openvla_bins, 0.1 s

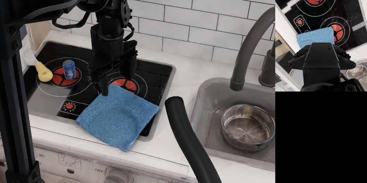R -39 -19 720, 0 72 69, 72 -48 50, 45. Camera 567, 0 -70 -71

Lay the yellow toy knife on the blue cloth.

111 121 134 129 133 132 231
